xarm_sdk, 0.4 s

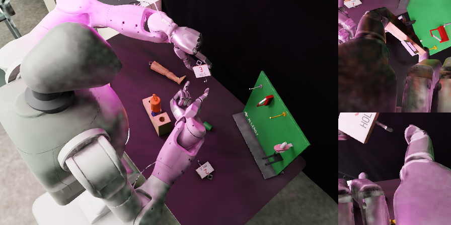R 493 -94 253, 87 31 39, 20 -93 31, 83, tips -61 -49 201, -59 -149 199, -26 -78 97, -6 -81 91, 13 -87 80. L 537 -59 312, 28 -48 -83, 46 -70 55, 62, tips -57 64 195, -60 141 196, -28 80 95, -8 83 91, 11 89 81. Camera -20 -527 1156, 33 39 -86, 77 -64 0
right.set_servo_cartesian([492.6, -93.7, 252.8, 38.5, -60.3, 157.3])
right.set_gripper_position(752)
right.move_thumb(-60.7, -49.4, 200.6)
right.move_index(-58.8, -148.8, 199.4)
right.move_middle(-26.1, -78.3, 96.7)
right.move_ring(-6.4, -81.0, 91.1)
right.move_little(12.7, -87.3, 80.0)
left.set_servo_cartesian([537.3, -59.3, 311.9, 146.5, 1.4, 32.5])
left.set_gripper_position(556)
left.move_thumb(-56.6, 63.5, 195.4)
left.move_index(-59.7, 140.6, 195.8)
left.move_middle(-27.8, 80.3, 94.8)
left.move_ring(-8.5, 82.7, 90.6)
left.move_little(10.6, 88.9, 80.5)

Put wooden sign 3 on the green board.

right.set_servo_cartesian([492.5, -93.7, 252.9, 38.5, -60.2, 157.2])
right.set_gripper_position(772)
right.move_thumb(-60.6, -49.6, 200.6)
right.move_index(-58.6, -148.5, 199.4)
left.set_servo_cartesian([534.6, -68.9, 295.8, 157.6, -20.8, 22.8])
left.set_gripper_position(176)
